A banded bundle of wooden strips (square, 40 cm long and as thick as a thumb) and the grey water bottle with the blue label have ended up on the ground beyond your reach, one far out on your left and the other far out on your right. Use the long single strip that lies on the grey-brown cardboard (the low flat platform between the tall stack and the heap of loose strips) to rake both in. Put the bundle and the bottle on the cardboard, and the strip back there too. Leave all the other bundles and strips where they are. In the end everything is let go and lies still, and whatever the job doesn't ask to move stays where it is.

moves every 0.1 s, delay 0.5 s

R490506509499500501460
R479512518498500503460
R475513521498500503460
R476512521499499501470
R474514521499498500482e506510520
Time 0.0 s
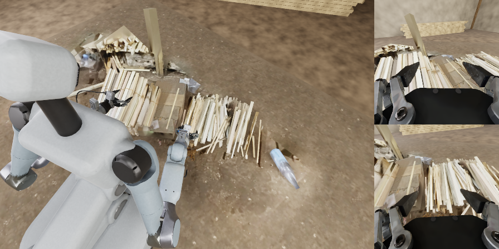C559 R505761402520557580596504473102e474709251 L407725442552524582584502446102e318702305

R475514519498498501491e510508519
R474513519499497499500
R473514520501496498500
R473515518501496498500
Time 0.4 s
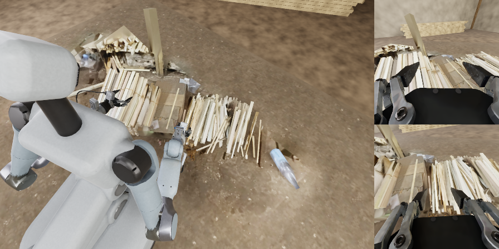C559 R495767410518559578596506473048e472714258 L407725442552524582584502446102e318702305

R474516515502496497500e507505514
R472517516505496497500e508504513
R473519513504495497500
R474521510505495496500
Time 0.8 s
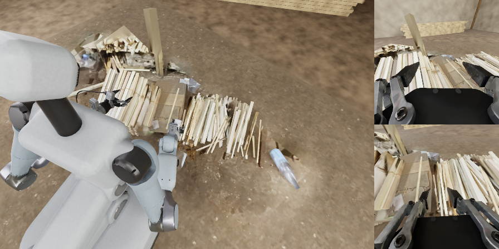C559 R486771417516559579597505477043e474716264 L407725442552524582584502446102e318702305

R475519509508496497500
R475521505506496498500
R483516502503497498500e505502508
R489513501504500499500e504502507
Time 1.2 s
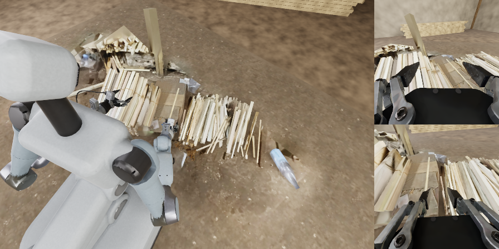C559 R476777423514554583598502483043e474719270 L407725442552524582584502446102e318702305

R493513500505502500500
R492515497504502500500
R495512498503502500500
R496511498503502500500e503501506
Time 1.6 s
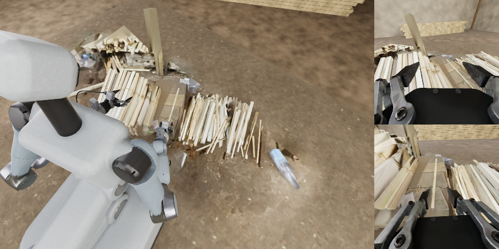C559 R467783426511546588599500487043e472720273 L407725442552524582584502446102e318702305

R496509499503502500500e506501507
R496508499
R496508499502501500500
R497506500
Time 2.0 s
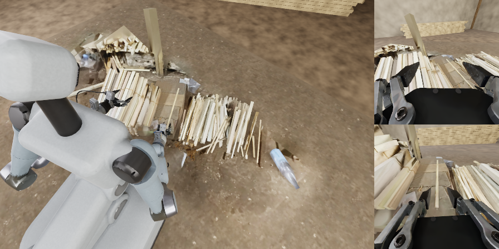C559 R465787426514540591599501485043e472721275 L407725442552524582584502446102e318702305

R498505499
Re505500503
Re506500503
hold
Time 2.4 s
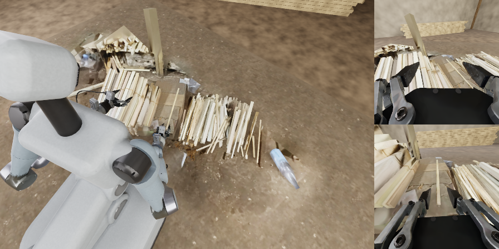C559 R464789426516536592598501482043e473721277 L407725442552524582584502446102e318702305

hold
hold
R500507505501500500494
R501515510501500500494
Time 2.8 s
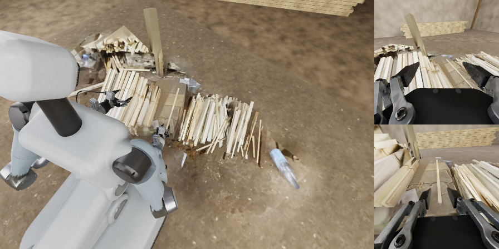C559 R463791426516536592598501482043e472721278 L407725442552524582584502446102e318702305

R501519511500500500495
R502518510e506503520
R501514507e509502517
R502510506
R502508503
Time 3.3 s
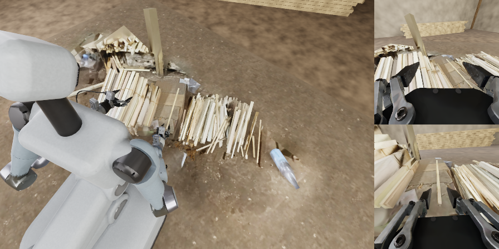C559 R464793428516535592598502482038e473722281 L407725442552524582584502446102e318702305

R500506503
R499503502500499500463
R499501501500499500463e507499504
R500501499499500500475e507499502
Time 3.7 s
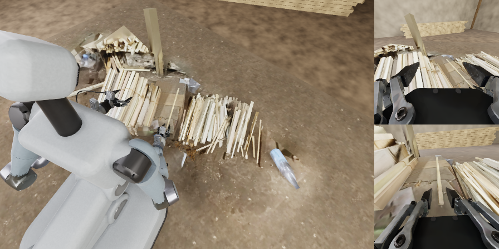C559 R464798431517535592598502482036e473723287 L407725442552524582584502446102e318702305

R500501499499500499489
R500501499500500500489
R501501499500500500489
R504478499501499501490
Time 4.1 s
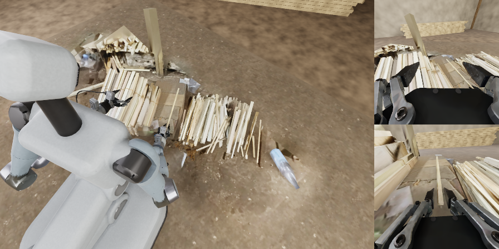C559 R464799432516535592598502482012e473723288 L407725442552524582584502446102e318702305

R508455498503497503490
R524451495503501504490
R537460492501505504490
R526478495501504503490
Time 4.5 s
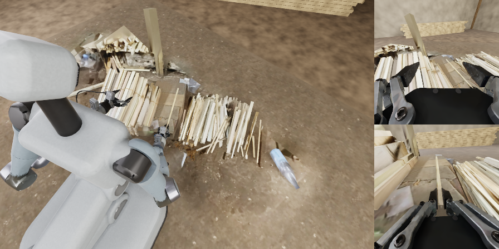C559 R464799432516535592598501482012e476722287 L407725442552524582584502446102e318702305

R509490499
R498498500
R498499500
R498498501
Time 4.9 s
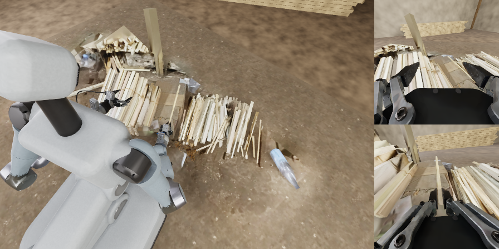C559 R473785429516535592598506481012e482720281 L407725442552524582584502446102e318702305

R498498501
hold
hold
hold
